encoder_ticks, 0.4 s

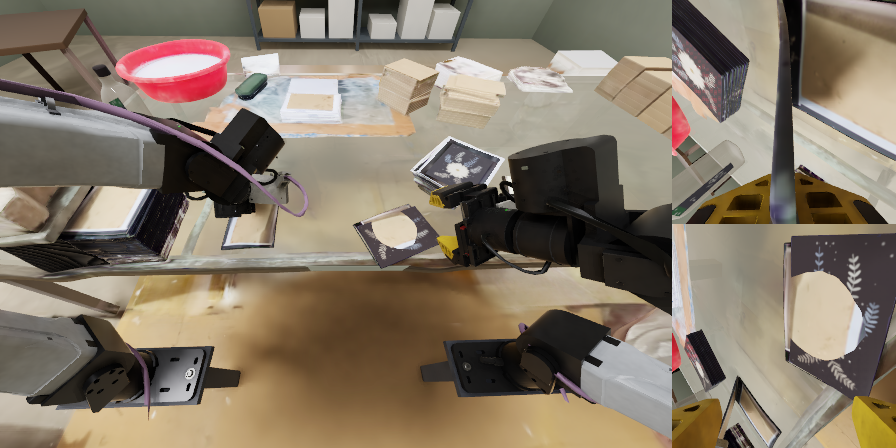R joints 28 40 27 -32 3 93, 216 -202 138, 65 29 -70, -64 -29 -71, 67. L joints -38 88 52 -31 -39 52, 319 194 113, 62 31 -72, -75 -2 -66, 6. Camera -18 -3 461, 58 -2 -81, -2 -100 1
2371,2508,2360,1688,2085,3108,67,1615,3053,2642,1695,1609,2643,6

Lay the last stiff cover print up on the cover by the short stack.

2368,2513,2360,1688,2085,3108,68,1592,3053,2576,1747,1599,2616,40
